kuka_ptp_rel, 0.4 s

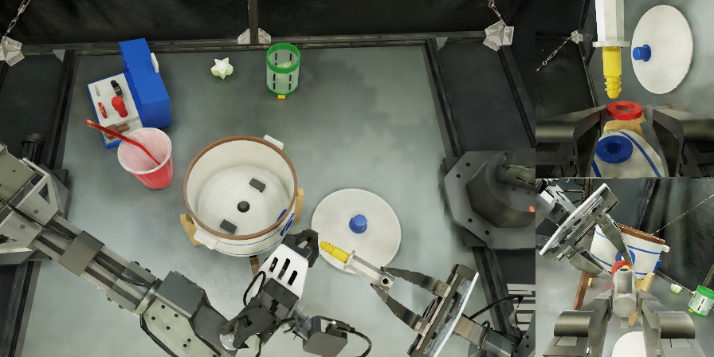R joints 71 22 37 -77 98 -47, -180 -184 157, 55 84 -1, 79 -52 32, 22. L joints -33 37 -18 63 74 -13, -121 -79 151, 66 -56 -50, -41 29 -86, 35. Camera -317 -14 778, 44 -1 -90, -3 -100 0

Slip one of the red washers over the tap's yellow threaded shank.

R: GRIP(0.0)
L: PTP_REL {A1 0.02, A2 0.00, A3 0.38, A4 0.32, A5 -0.44, A6 -0.31}
L: GRIP(0.0)
